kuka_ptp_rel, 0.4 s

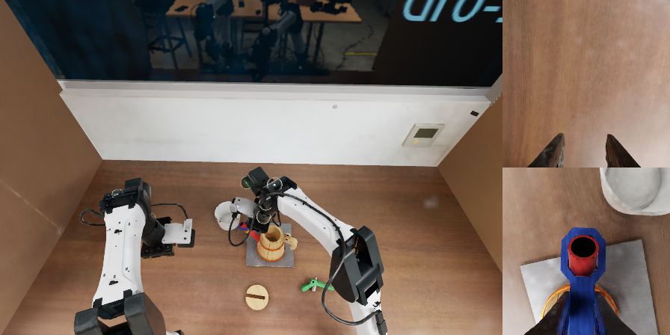R joints 37 125 112 -63 -12 -38, 367 72 131, 7 31 -95, 97 -25 -1, 15. L joints 19 87 82 -87 12 102, 246 299 204, 3 -21 -98, -99 -11 -1, 26. Camera -45 70 889, 66 1 -75, 3 -100 1

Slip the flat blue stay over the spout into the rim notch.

R: PTP_REL {A1 -0.23, A2 -2.47, A3 -4.74, A4 3.53, A5 -0.35, A6 0.84}
R: GRIP(0.0)
L: GRIP(26.4)
